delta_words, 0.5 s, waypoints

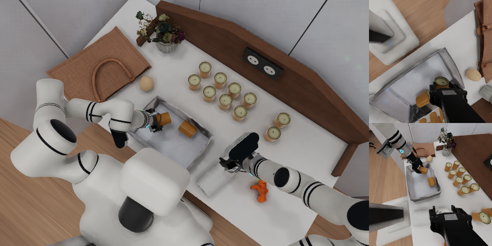R 147 942 155, -28 89 35, 78 0 63, 59. L -114 1044 306, 22 94 25, -35 -16 92, 51. Camera 1118, -1 96 27, 100 1 0

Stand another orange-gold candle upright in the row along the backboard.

R right 1 down 1 open 1 L right 2 near 6 tipnear 3 ccw 22 tipleft 2 close 13
